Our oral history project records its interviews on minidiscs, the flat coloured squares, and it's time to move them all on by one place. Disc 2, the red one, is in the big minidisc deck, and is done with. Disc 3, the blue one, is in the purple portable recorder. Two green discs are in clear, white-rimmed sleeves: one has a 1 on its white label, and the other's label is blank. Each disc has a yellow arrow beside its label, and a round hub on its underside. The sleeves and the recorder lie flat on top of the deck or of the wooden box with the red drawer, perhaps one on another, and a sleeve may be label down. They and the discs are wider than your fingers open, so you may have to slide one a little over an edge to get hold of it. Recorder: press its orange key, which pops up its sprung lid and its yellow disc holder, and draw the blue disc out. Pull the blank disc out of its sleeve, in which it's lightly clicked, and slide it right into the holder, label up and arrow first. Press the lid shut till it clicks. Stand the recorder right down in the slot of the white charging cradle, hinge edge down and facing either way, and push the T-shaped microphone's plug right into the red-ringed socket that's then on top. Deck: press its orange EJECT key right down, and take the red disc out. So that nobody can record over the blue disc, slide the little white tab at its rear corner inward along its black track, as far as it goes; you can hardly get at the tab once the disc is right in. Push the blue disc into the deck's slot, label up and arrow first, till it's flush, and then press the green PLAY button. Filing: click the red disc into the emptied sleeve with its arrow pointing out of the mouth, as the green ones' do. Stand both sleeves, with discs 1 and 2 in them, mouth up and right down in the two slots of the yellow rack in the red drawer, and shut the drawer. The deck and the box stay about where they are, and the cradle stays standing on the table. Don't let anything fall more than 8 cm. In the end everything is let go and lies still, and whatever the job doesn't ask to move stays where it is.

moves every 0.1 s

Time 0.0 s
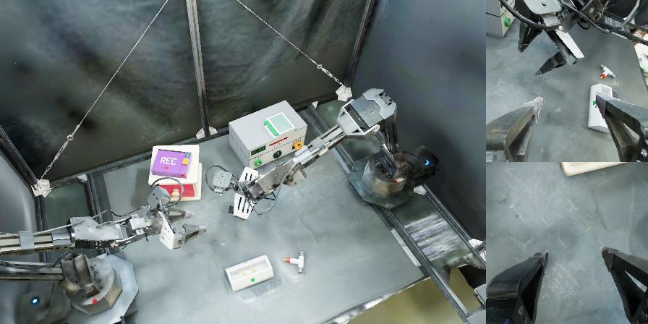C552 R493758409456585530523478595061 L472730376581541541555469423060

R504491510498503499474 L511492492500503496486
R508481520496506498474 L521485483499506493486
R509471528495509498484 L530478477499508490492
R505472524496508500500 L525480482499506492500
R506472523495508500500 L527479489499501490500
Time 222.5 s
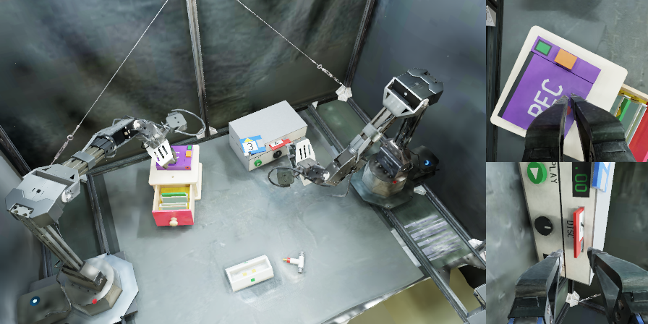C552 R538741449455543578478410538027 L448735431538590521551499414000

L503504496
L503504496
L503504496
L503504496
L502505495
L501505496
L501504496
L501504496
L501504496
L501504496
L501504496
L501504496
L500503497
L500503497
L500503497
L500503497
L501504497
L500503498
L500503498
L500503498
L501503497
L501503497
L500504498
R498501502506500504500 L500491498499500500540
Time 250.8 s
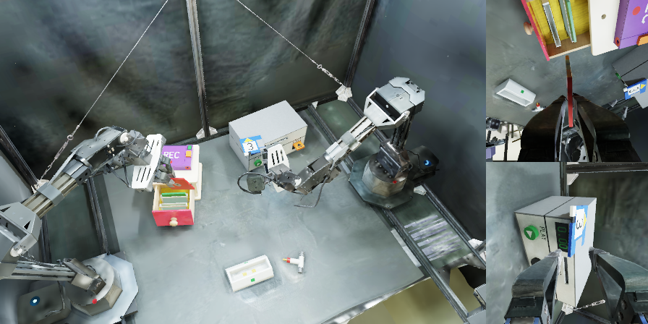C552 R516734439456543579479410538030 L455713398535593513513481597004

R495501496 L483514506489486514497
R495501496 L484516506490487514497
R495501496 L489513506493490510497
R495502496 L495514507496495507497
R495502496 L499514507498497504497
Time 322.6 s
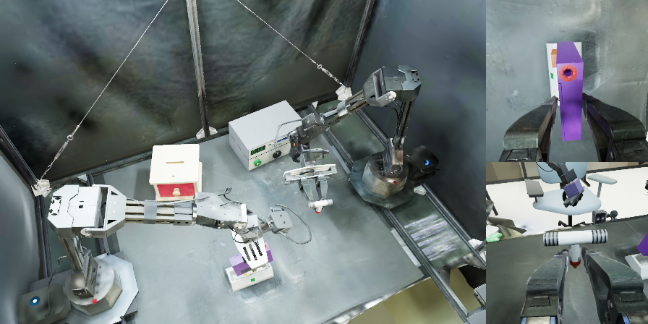C552 R554730385519521404402499480014 L506738354515599505537499407023

L495505498
L495505498
L496505498
L496505498
L497503499
L497504499
L497503499
L498502499
L498502499
L498502499
L498502499
L498502499
L498502499
L498503499
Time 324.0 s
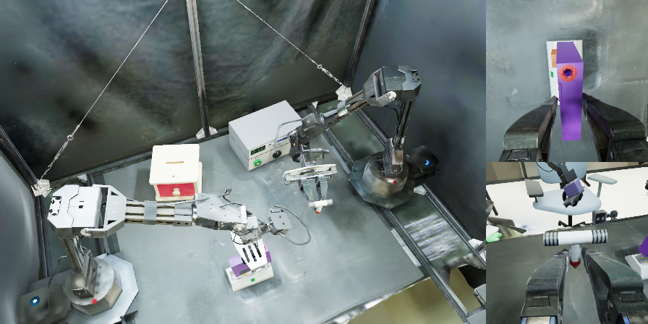C552 R554730385519521404402499480014 L506739354514599505537499407023

L498501500
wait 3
L500502500
L501504499500500499490
L501506499
L501507499
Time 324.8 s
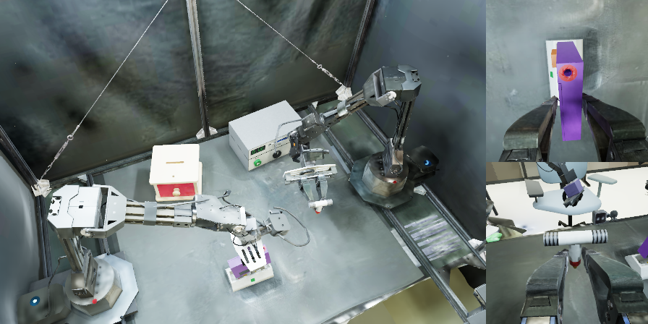C552 R554730385519521404402499480014 L505741354514599505537499407023

L501507499
L501507500
L501508500
L500510500
L500508500
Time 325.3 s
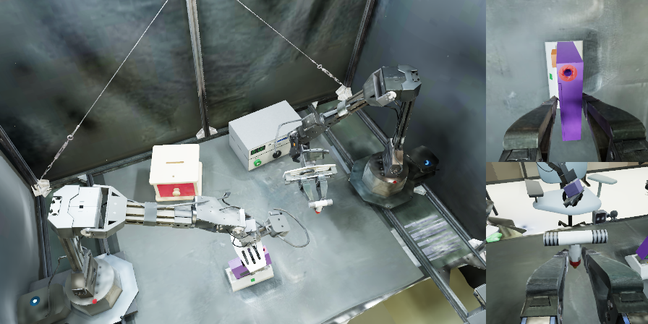C552 R554730385519521404402499480014 L506742354515599505537499407023

L500506500
L500506499
L499505499
L499505499
L500505499
L500504500
L500505500
L500504499
L500504499
L500504500
L500504499
L500505500
L500504500
L501503499
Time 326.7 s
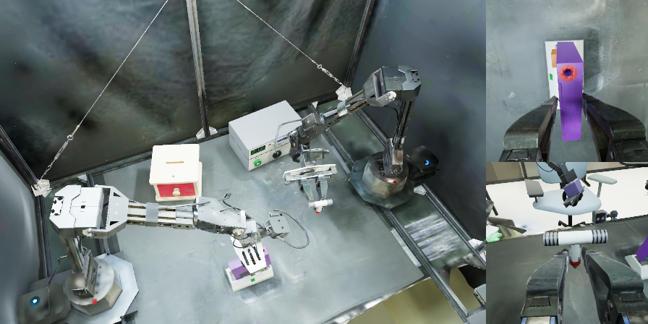C552 R554730385519521404402499480014 L505744354515599505537499407023

hold
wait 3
L499500499
L497500498500500499490
L497501499
L497500499499500501490
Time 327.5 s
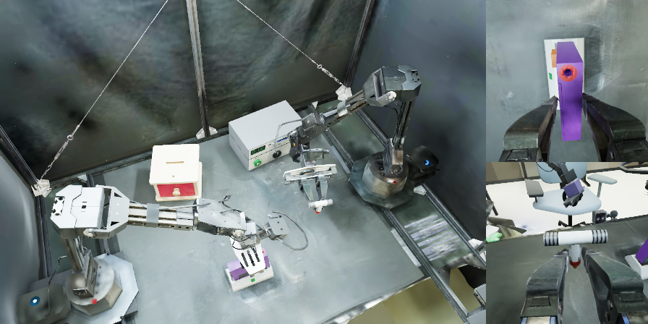C552 R554730385519521404402499480013 L505745354514599505537499407023

L500499499499500503490
L502500501498500504490
L505500502498500504490
L505500503498500504490
L505500503498500504490
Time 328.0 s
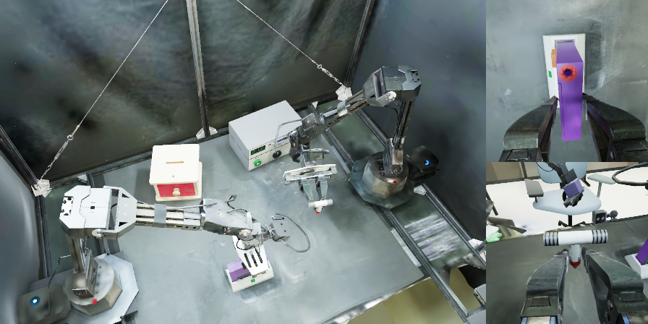C552 R554730385519521404402499480013 L505746353507600502537500407023

L505500503498500504490
L506500503498500504490
L506500503497500505490
L505498503498500503490
L504496504
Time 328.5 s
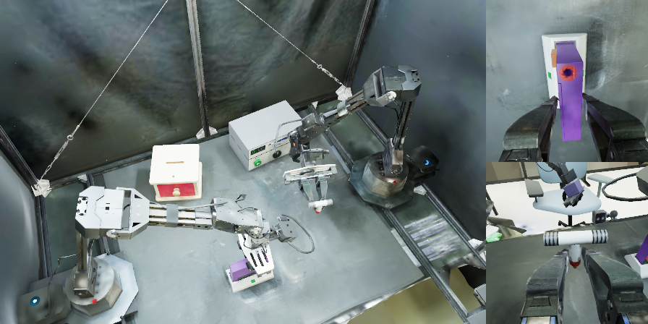C552 R554730385519521404402499480013 L506748353499600500537500407023

L503496503
L503495503
L502496503
L502495503
L503495503
L503495503
L503495503
L503495503
L503495503
L502496503
L502497502
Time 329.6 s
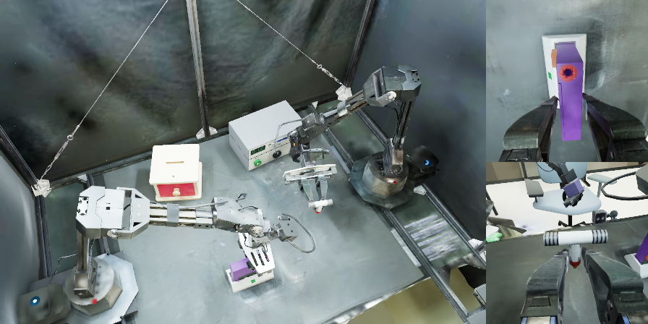C552 R554730385519521404402499480013 L506748353500600499537499407023

L501497503
L501498502
L500499502
L501498502
hold
L500499501
hold
L500499501
L500499501
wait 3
L501502501
L501504500
L501506500
L500508500
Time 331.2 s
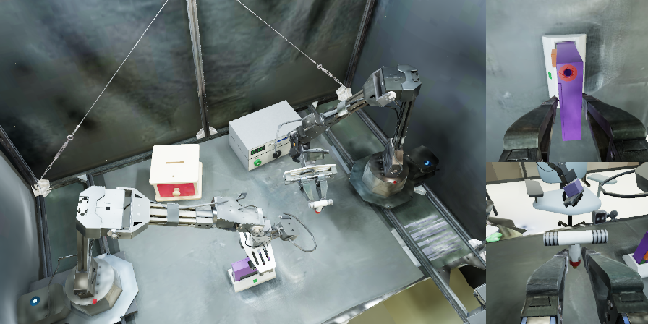C552 R554730385519521404402499480013 L508747354502600499537499407023

L499510500
L497511499
L497509499
L496508499
L495508499
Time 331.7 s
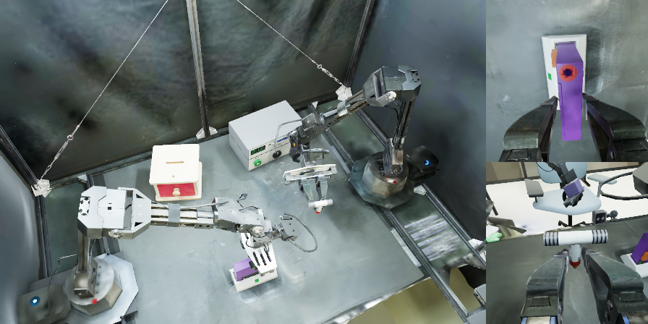C552 R554730385519521404402499480013 L508748354502600499537498407023

L495508499
L495507499
L495507499
L495507499
L495506499
L495506499
L495506499
L495506499
L495506499
L496506499
L496504499
L497503499
L497502499
L497502499
L497502499
L497502499
L497502499
L498502499
L498502499
L498502499
L498502499
L498502499
